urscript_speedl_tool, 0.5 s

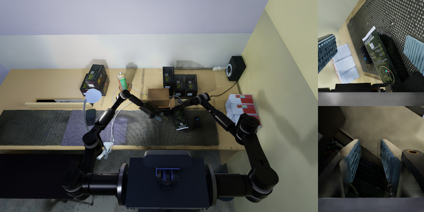R 134 1272 783, -28 87 41, 82 0 58, 27. L 18 1150 591, 75 61 -27, -52 79 34, 82. Camera 1300, -1 85 53, 100 2 0

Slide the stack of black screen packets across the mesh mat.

speedl(in_tool([-0.007, -0.004, -0.004, 0.00, 0.00, 0.00]), a=5) # right
rq_move(172) # right
speedl(in_tool([0.005, -0.004, 0.008, 0.04, 0.00, -0.07]), a=5) # left
rq_move(0) # left
